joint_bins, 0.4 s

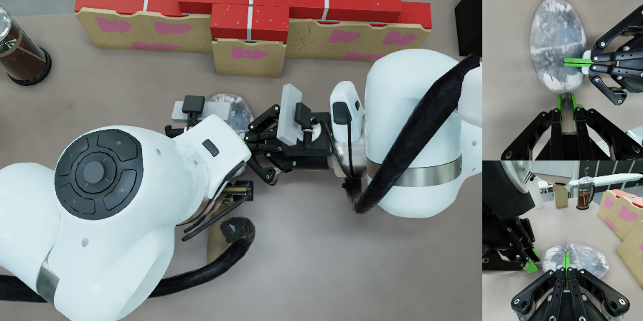R joints 31 17 -3 -128 110 130 -140, 494 19 45, 17 91 -38, 98 -19 -2, 0. L joints -16 3 -25 -136 -6 153 -28, 416 40 39, 12 -20 -97, -9 -98 19, 23. Camera 300 5 650, 27 0 -96, -5 -100 -1

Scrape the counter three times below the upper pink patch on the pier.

135 109 136 101 148 134 114 1 119 102 121 98 108 134 129 0
